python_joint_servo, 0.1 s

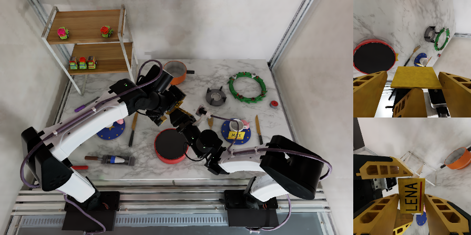R joints 57 87 25 69 26 53, 282 -17 234, 86 50 10, 36 -44 -82, 43. L joints -45 93 89 -51 3 -85, 287 -3 239, 36 -45 -82, 51 -64 57, 88. Camera -109 -6 850, 50 -1 -86, -1 -100 1
right.servo_j([1.001, 1.514, 0.428, 1.205, 0.447, 0.922])
right.gripper.move(0.043)
left.servo_j([-0.777, 1.624, 1.552, -0.895, 0.046, -1.475])
left.gripper.move(0.088)

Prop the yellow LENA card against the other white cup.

right.servo_j([1.001, 1.514, 0.428, 1.205, 0.447, 0.921])
right.gripper.move(0.037)
left.servo_j([-0.777, 1.633, 1.553, -0.877, 0.056, -1.476])
left.gripper.move(0.089)
